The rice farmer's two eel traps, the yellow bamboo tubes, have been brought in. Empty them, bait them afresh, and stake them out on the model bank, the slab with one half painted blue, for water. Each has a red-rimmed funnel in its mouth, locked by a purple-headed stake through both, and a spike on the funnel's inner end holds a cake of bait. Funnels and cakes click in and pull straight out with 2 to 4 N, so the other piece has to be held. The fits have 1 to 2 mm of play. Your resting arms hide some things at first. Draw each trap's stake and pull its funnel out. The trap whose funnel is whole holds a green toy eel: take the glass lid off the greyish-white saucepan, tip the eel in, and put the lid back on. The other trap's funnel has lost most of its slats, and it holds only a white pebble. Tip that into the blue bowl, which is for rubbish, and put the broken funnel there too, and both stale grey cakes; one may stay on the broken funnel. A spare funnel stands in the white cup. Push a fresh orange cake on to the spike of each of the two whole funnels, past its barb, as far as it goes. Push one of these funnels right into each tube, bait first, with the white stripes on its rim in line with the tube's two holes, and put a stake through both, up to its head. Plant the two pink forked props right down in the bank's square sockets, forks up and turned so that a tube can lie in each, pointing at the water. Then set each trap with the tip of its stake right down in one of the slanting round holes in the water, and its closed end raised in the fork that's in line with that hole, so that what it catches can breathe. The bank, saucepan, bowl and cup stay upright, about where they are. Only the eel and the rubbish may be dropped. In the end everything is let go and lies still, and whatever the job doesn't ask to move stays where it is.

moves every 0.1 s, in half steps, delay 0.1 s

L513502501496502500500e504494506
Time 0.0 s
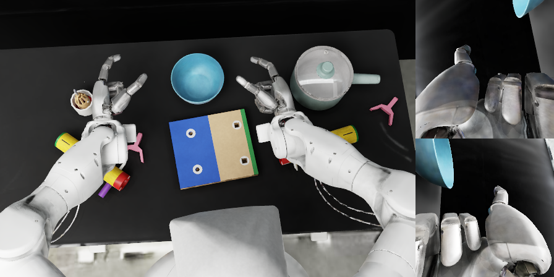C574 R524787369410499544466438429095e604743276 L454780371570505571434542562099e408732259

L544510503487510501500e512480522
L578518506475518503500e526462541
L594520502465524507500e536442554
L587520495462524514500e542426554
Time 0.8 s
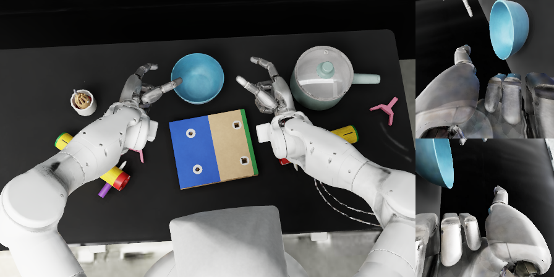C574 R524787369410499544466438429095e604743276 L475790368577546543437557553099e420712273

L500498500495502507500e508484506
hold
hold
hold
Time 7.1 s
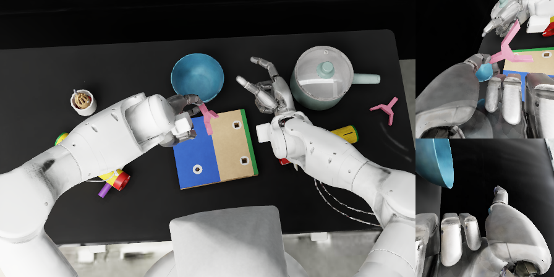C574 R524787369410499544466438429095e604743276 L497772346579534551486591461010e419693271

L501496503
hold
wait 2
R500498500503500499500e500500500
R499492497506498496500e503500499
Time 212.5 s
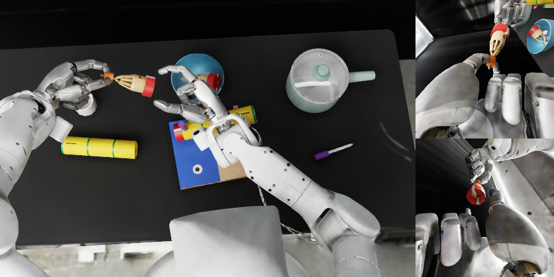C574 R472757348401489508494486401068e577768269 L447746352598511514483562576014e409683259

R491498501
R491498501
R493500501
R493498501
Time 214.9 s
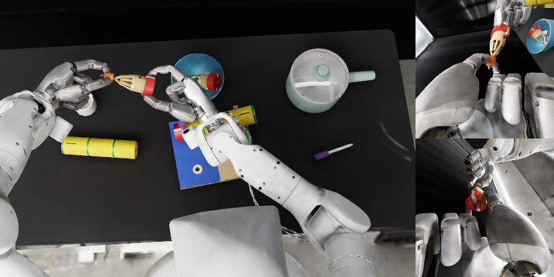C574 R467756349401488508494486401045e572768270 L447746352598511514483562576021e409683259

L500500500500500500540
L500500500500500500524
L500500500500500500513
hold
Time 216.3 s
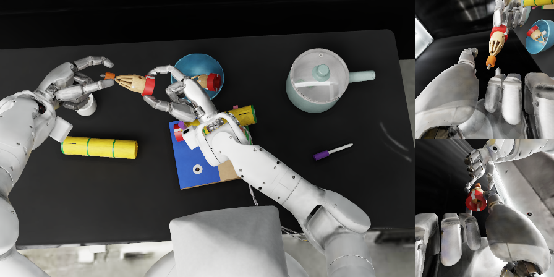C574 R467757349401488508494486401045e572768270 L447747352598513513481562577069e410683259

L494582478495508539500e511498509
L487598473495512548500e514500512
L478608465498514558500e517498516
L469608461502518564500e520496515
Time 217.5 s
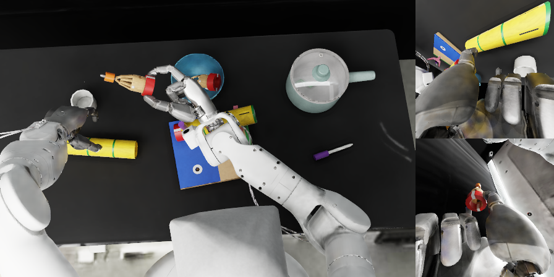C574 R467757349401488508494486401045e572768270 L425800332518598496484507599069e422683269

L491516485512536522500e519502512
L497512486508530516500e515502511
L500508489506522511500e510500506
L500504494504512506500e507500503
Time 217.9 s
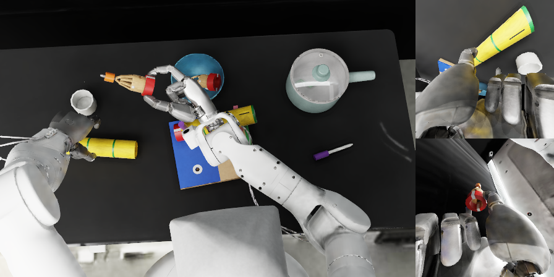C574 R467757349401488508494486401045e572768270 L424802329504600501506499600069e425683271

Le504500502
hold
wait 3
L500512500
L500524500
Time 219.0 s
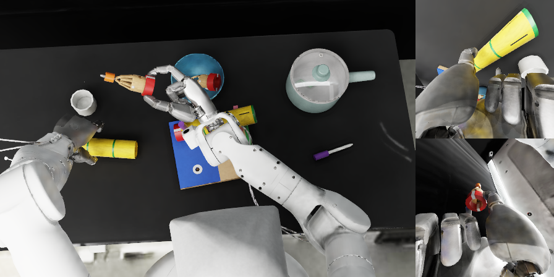C574 R467757349401488508494486401045e572768270 L424809329503600501508499600069e426689273

L500526500
L501528498
L500526500
L500522500
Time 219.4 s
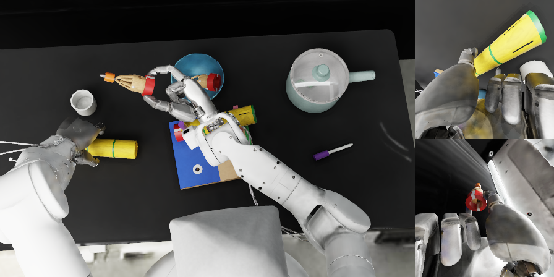C574 R467757349401488508494486401045e572768270 L424814329503600501508499600069e425693275

L500514500
L502506501500500500466e489504495
L502500501500500500466e489500495
L498500499500500500487
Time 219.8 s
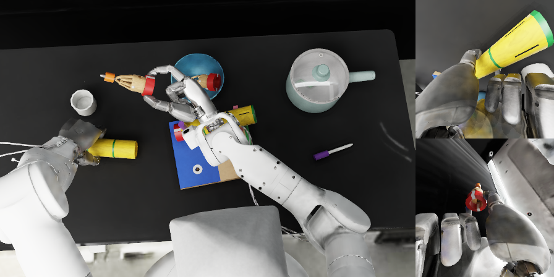C574 R467757349401488508494486401045e572768270 L424816328503600501509499600049e425695275

L499500502500500500495
L499498502500500500495
L500500500500500500495
L500488500500500500505
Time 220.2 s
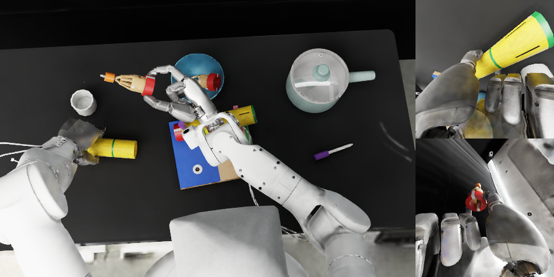C574 R467757349401488508494486401045e572768270 L424816329503600501508499600045e424695274

L500476500
L499470502
L500470500
L500470500
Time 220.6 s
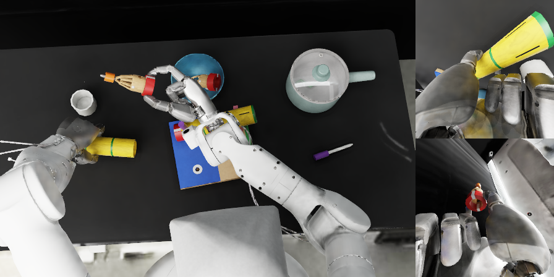C574 R467757349401488508494486401045e572768270 L424812328503600501508499600045e424691273

L499470502
L499480502
L499492502
hold
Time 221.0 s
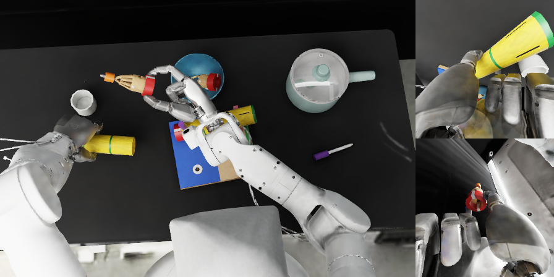C574 R467757349401488508494486401045e573768270 L424807329503600501508499600045e424687272

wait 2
R512506507492500499500e510498502
R542524524474500496500e538492503
R576540536454500490500e568482502
R598548530443498485500e587474499
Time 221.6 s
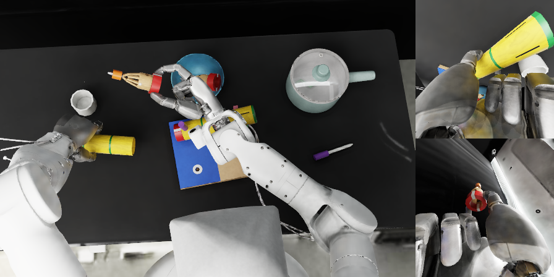C574 R475762353401494509493467406045e580766270 L424807329503600501508499600045e424687272

R599546513442494484500e588468495
R583538498452492486500e575468492
R553520492472494490500e548478494
R521506496489498495500e520490498
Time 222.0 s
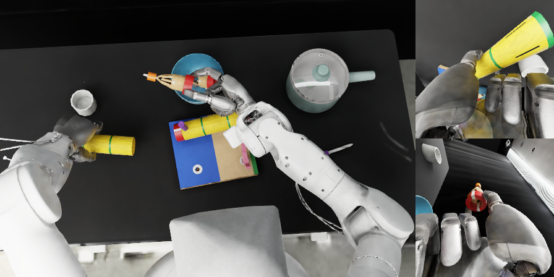C574 R492769352400506505493438422045e594761269 L424807329503600501508499600045e424687272

hold
hold
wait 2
L510454554514506502500e506482496
L536340664545516506500e522446488
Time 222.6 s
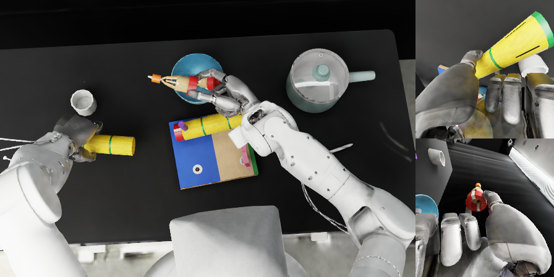C574 R493769352400506504493437423045e595760269 L425803333502600505510495599045e425684271

L562238727570524509500e534420480
L542328634543514505500e521450485
L526392567524508504500e513472490
L514442534512504503500e507484494
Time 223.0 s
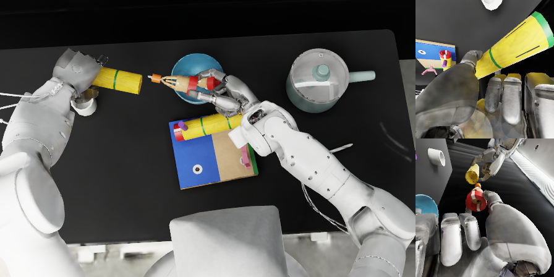C574 R493769352400506504493437423045e595760269 L433766365500593537522464591045e429675269

L506474516506502500500
hold
hold
hold
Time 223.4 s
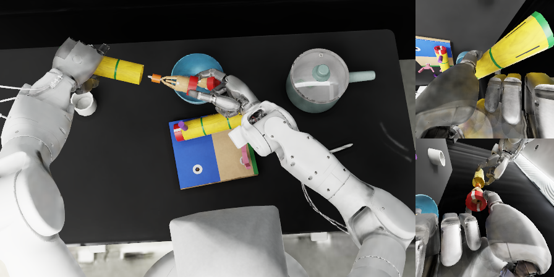C574 R493769352400506504493437423045e595760269 L434763367501592540523461589045e430673268

hold
R494500500 L507500499
R488502502502502501500 L512500496
R481500503 L519500497
R477498503 L523502497
R476496505 L523502497
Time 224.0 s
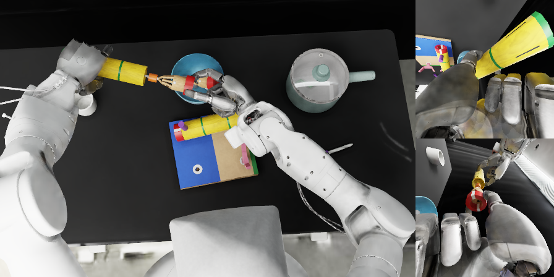C574 R490769353400506505492437422045e593761270 L437763366501592539523462589045e431673268

R483498504 L514500497
R486498503 L513500499
R486498503 L516500498
R484498502 L516500498
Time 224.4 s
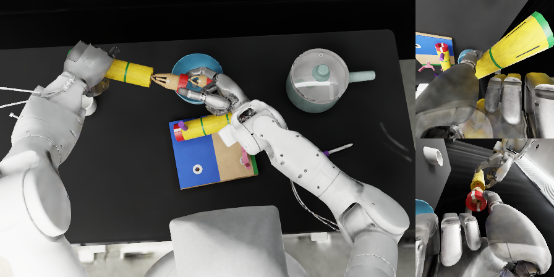C574 R486769354400506505492437422045e590761272 L441764365501592539523462589045e433672269

R486498503 L513500499
R486498503e495490511 L513500499
R491500501e500490511 L509500499
R495498502 L507500499
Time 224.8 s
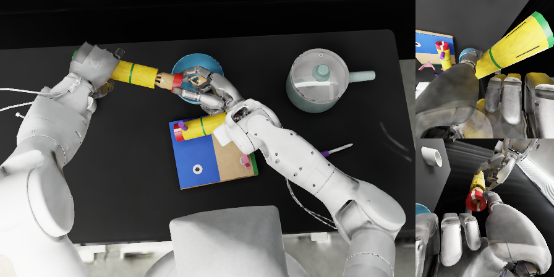C574 R483768354400506505492438422045e588760274 L443764365501592539523462589045e434671269

R492498503 L509500499
R490498502 L509500499
R493500501 L507500499e493500497
R493500501 L507500499e493500497
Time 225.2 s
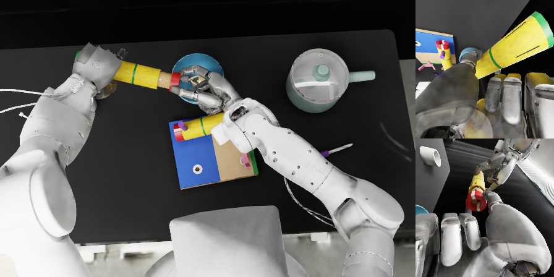C574 R482768354400506505492437422045e587759274 L445764364501592539523462589045e435671269

R493498501 L504500500
R493498501 L506500500
R491498501 L509500499
R491498501 L510500498
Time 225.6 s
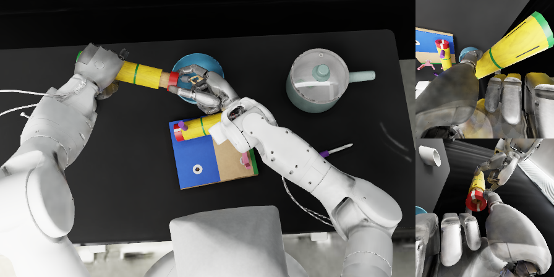C574 R481768355400506505492437422045e586759275 L446764364500592540523461589045e434671269

R493498501 L510500498
R493500501 L509500499
R493500501 L509500499
R493498501e498490510 L509500499
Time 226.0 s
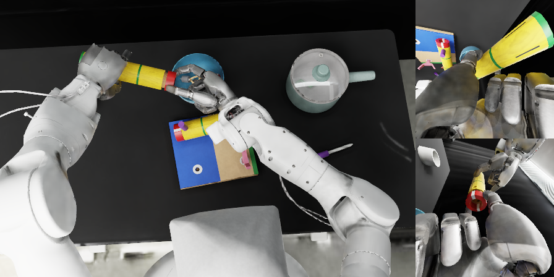C574 R479768355400506505492437422045e585759276 L448764364500592539523461589045e435671269

R493498501e500490511 L507500499
R497498501
hold
hold
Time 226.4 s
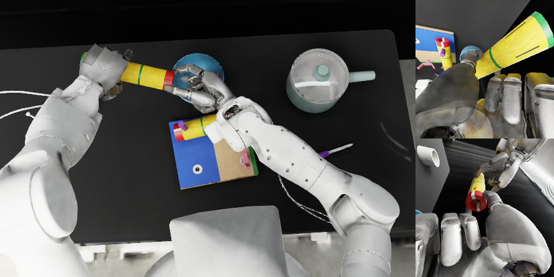C574 R478768355400506505492438422045e585758277 L448764364500592540523461589045e435670269

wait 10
R498500499500500500531
R498500499500500500531
R500500500500500500517
hold
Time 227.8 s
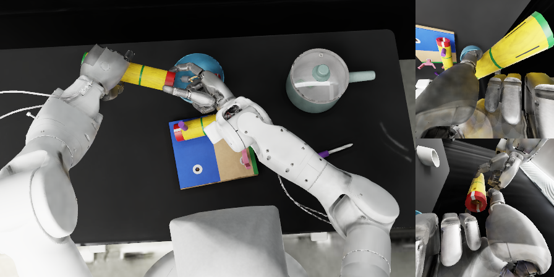C574 R478768355400506505492438422069e585758277 L449764364501592539523462589045e436670269

hold
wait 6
R503500499503498497500e504498500
R515502495511494489500e517492501
R532508490522490479500e535484499
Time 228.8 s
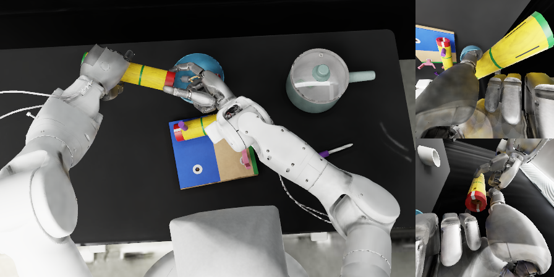C574 R479768355400509504492441420070e588757276 L449764364501592539523461589045e436670269

R549516486532486465500e551474497
R564524481538480455500e563466494
R582534475541478448500e572458489
R599546474540478441500e577454480
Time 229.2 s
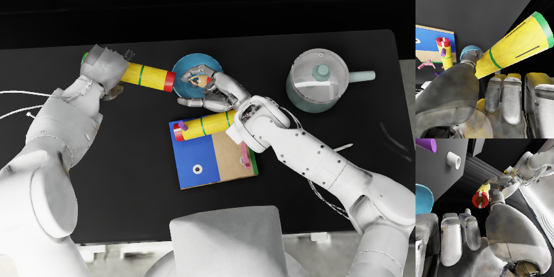C574 R493773351408540497489468406070e599750275 L449764364501592539523461589045e436670269

R617554475538476434500e578450474
R630558474535478432500e577446467
R639556473530480432500e573446461
R643552475525484435500e563448457
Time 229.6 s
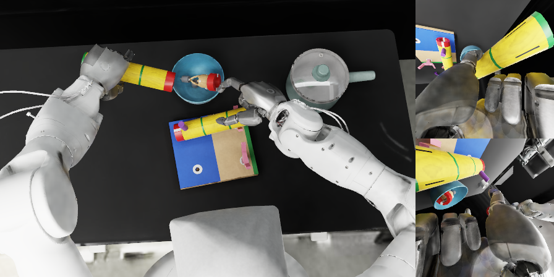C574 R519784345439579499498497400070e614740268 L449764364501592539523461589045e436670269

R639544478519488439500e555452456
R629536480514490445500e546458456
R612524481512492455500e536466461
R584516485509496467500e526476468
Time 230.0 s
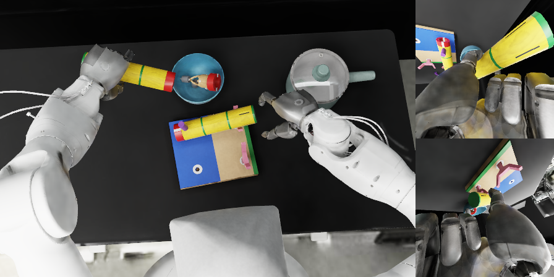C574 R546791341475597506507508401070e624732260 L449764364501592539523461589045e436670269

R550508490504498480500e514486482
R519504497501500492500e505494493
R504500500
hold
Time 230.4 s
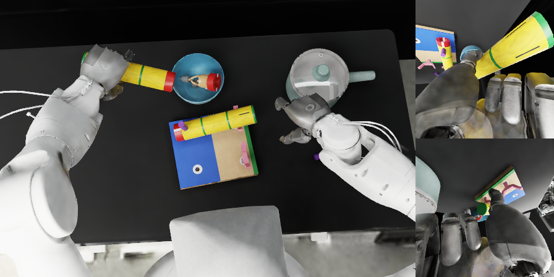C574 R552792340483598508508510401070e626729257 L449764364501592539523461589045e436670269

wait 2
R510512491499498491500e500498500
R532540465498492469500e503494497
R560564443498486443500e505490493
R581564434499482428500e508488492
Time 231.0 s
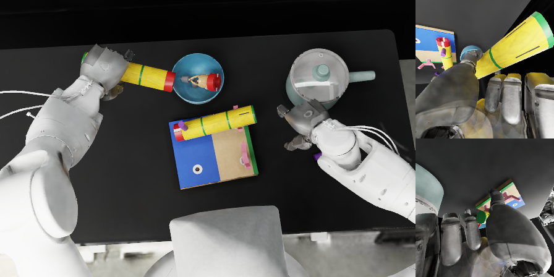C574 R557798335500600507514507401070e627728257 L449764364501592539523461589045e436670269

R588548439503482430500e508486490
R576526452507486442500e508488490
R548510472506492464500e505492493
R519502491502496486500e501498498
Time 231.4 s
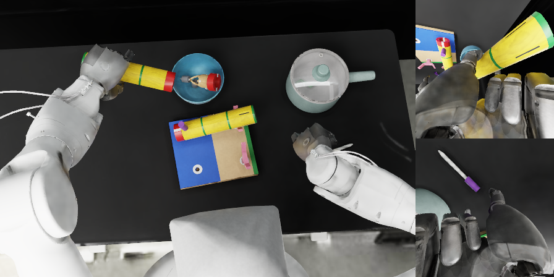C574 R574806323545588513527500404070e628726255 L449764364501592539523461589045e436670269

R504500500
hold
hold
hold
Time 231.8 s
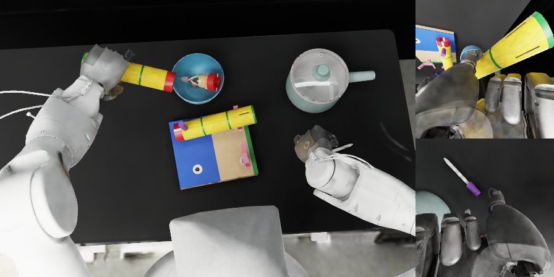C574 R574806323546588513528500404070e628726255 L449764364501592539523461589045e436670269

R506510500500498500460
R512520503500496500460
R514524502500496500485
R514524504500496500500
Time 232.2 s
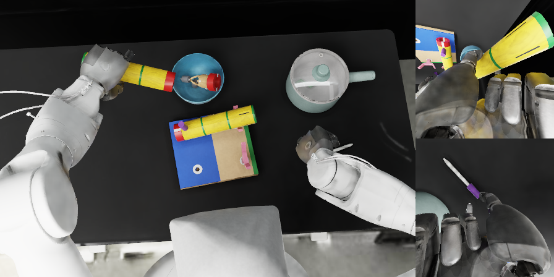C574 R576809323546588514530500405029e629726254 L449764364501592539523461589045e436670269

R514526504499496502500
R514526504499496502500
R514524502500494500500
R510518502
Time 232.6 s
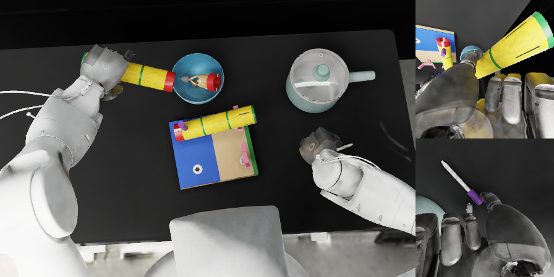C574 R579813324545588515533500406030e629726254 L449764364501592539523461589045e436670269

R504512500500500500487
R500510500500500500487
R500506500500500500483
R500502500500500500490
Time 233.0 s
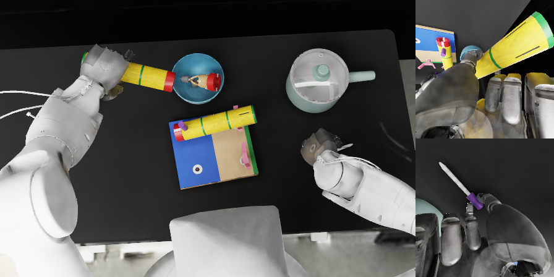C574 R580816324545588516534500406013e628727254 L449764364501592539523461589045e436670269

hold
hold
hold
R498488499
R500476500
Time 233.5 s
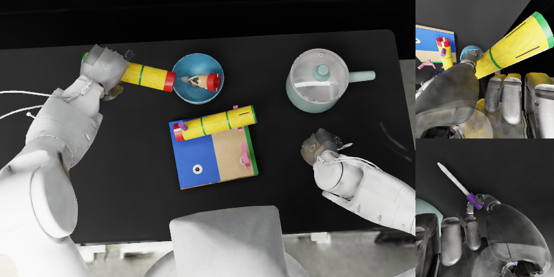C574 R579815324545588516534500406013e629726254 L449764364501592539523461589045e436670269

R502470501
R500472500e506480496
R500472500e505480498
R501468503
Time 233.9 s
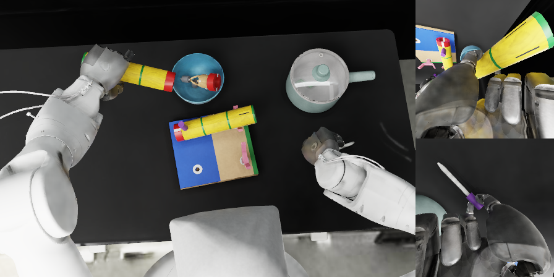C574 R579810324545588516534500406013e629724253 L449764364501592539523461589045e436670269

R502470501
R502476501
R500490500
hold
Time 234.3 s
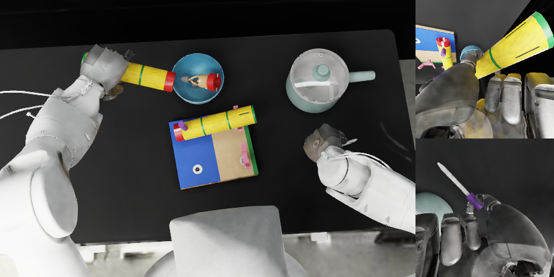C574 R580805324545588516534500406013e630722252 L449764364501592539523461589045e436670269

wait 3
R485486511501498509500e500498500
R439444538505494530500e497492507
R383380568512486555500e496486516
R338308582520474573500e493482521
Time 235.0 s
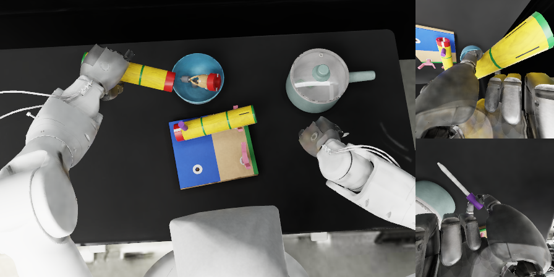C574 R566793332523595521537511408013e630720253 L449764364501592539523461589045e436670269

R321242571527462582500e490476524
R329194537537454584500e490472524
R407314511524472547500e495482513
R426314485526470541500e495482511
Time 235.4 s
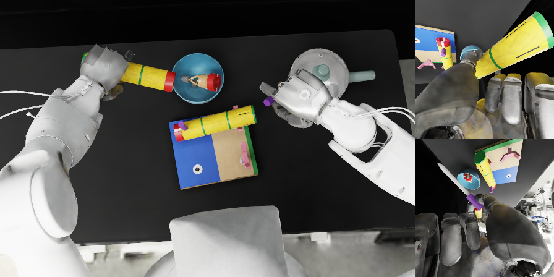C574 R535743341467586538544550425013e628715257 L449764364501592539523461589045e436670269

R414246456535456556500e495476513
R432254439538458550500e494476510
R467354454523474529500e498486506
R489446480511490511500e499494502
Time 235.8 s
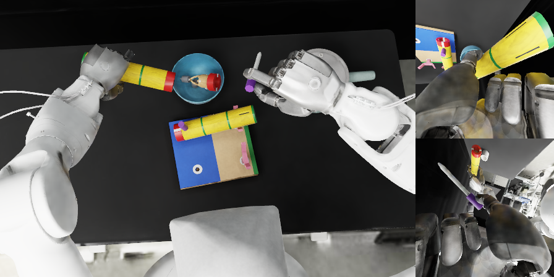C574 R521699332431561540540577451013e628712259 L449764364501592539523461589045e436670269

R499490497
hold
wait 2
L509504499497498497500e499502502
L534516497493496486500e497512507
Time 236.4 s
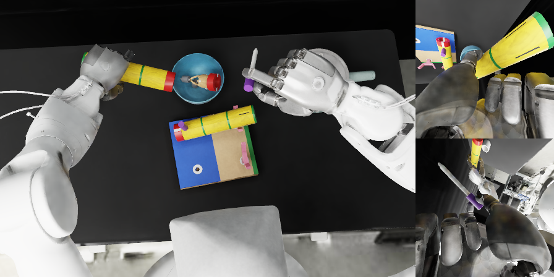C574 R521698331430560540539578452013e627711259 L449764364501592539522462590045e435672269

L568534492485494474500e493524512
L599544485475490461500e489536517
L627542477467490449500e487546521
L647534468460490440500e485552522
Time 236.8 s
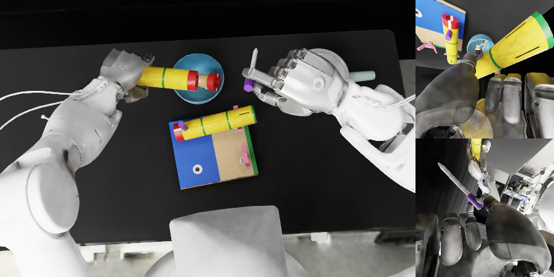C574 R521698331430559540539578452013e627711259 L467771361521594527509471595045e434676272

L661516461455490431500e483558521
L665490458452492424500e482562518
L656460458450494421500e481564514
L638432464451496419500e481564509
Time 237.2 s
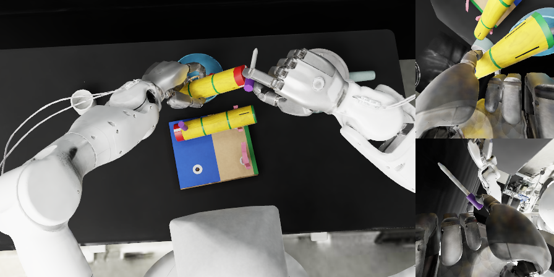C574 R521698332430559540539578452013e627711259 L506769352572570497495510599045e430690276

L615408474454498418500e482562506
L585394483461500421500e483556504
L554392494467500428500e487548501
L530404501473500439500e487540499
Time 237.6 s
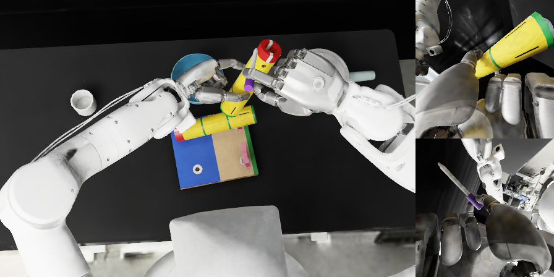C574 R521698332430559540539578452013e627711259 L525748348596522484507536593045e427700277

L514426504482500456500e490530498
L503458503491500475500e494518498
L499484502498500490500e498508499
hold
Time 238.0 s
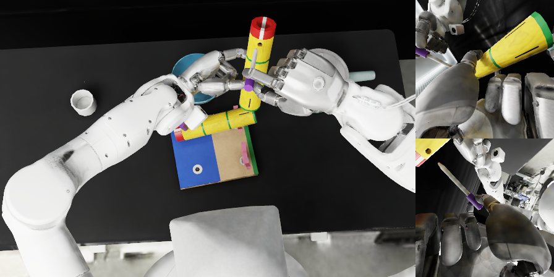C574 R521698332430559540539578452013e627711259 L528735349598493484518543588045e425706277

hold
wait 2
R503502503498502499500 L500498496
R507502509496504498500 L498496490
R506504511 L498494490
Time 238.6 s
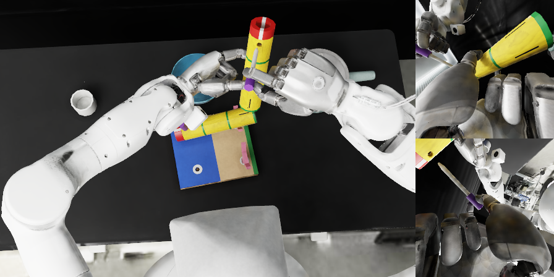C574 R522698332431560541539578451013e627711259 L528734348598492483518543588045e425706276

R502504510 L497494492
R501504509 L497496492
R501504509 L499496491
R502506510 L498494488
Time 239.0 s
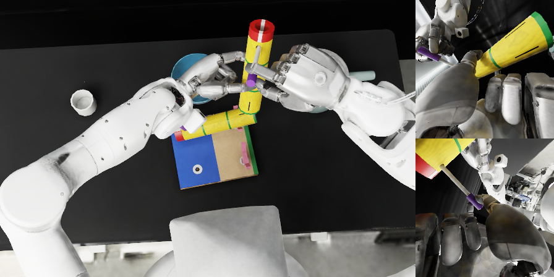C574 R522699334432561541539577450013e627711260 L527733346598492484518543588045e423705275

R504508512 L496494488
R502506512 L498496490
R501506509 L497496492
R501506509 L498496490
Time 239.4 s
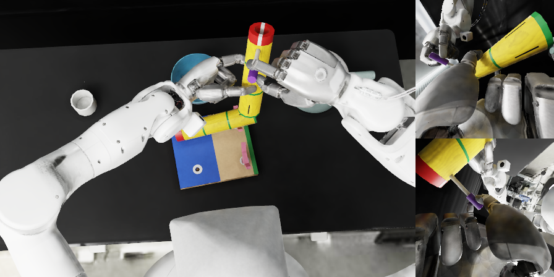C574 R523700337432561541539578450013e627712260 L527732343598492484518543588045e421704274

R501506509 L498496490
R501504507 L499496493
R500504506 L498496495
R500504506 L498496495
